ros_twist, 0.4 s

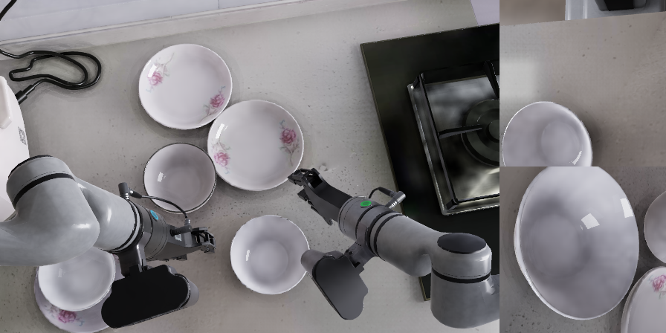R 358 -87 63, 57 33 -76, 65 38 66, 26. L 283 82 100, 0 -31 -95, -2 95 -31, 34. Camera 119 31 938, 31 -5 -95, -16 -99 0

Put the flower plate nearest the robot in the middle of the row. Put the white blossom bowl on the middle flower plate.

right_twist: {linear: {x: 0.000, y: 0.000, z: 0.000}, angular: {x: 0.00, y: 0.00, z: 0.00}}
right_gripper: {position: 0.026}
left_twist: {linear: {x: 0.006, y: -0.032, z: 0.000}, angular: {x: -0.03, y: 0.00, z: -0.29}}
left_gripper: {position: 0.034}
